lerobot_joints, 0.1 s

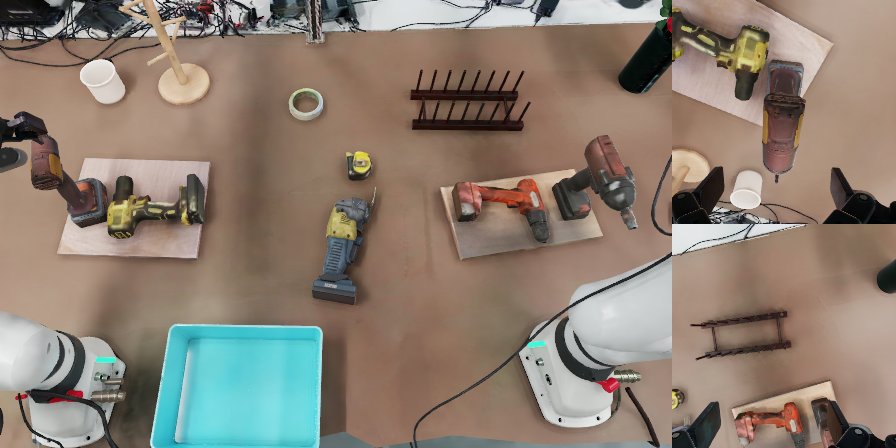R joints -4 8 -2 -79 3 90 5, 608 -568 495, 8 5 -100, -17 -98 -6, 88. L joints -16 -52 14 -159 25 124 141, 368 561 338, 33 14 -93, -38 93 1, 88. Camera -155 -28 1072, 42 -1 -91, -4 -100 -1
{"right_j1.pos": -3.8, "right_j2.pos": 7.9, "right_j3.pos": -1.6, "right_j4.pos": -78.7, "right_j5.pos": 3.1, "right_j6.pos": 90.4, "right_j7.pos": 5.1, "right_grip.pos": 100, "left_j1.pos": -16.4, "left_j2.pos": -52.2, "left_j3.pos": 14.4, "left_j4.pos": -159.3, "left_j5.pos": 25.3, "left_j6.pos": 124.5, "left_j7.pos": 141.4, "left_grip.pos": 100}

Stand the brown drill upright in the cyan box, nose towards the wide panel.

{"right_j1.pos": -3.8, "right_j2.pos": 7.9, "right_j3.pos": -1.6, "right_j4.pos": -78.7, "right_j5.pos": 3.1, "right_j6.pos": 90.4, "right_j7.pos": 5.1, "right_grip.pos": 100, "left_j1.pos": -16.7, "left_j2.pos": -54.6, "left_j3.pos": 16.6, "left_j4.pos": -161.8, "left_j5.pos": 26.8, "left_j6.pos": 126.6, "left_j7.pos": 144.9, "left_grip.pos": 100}
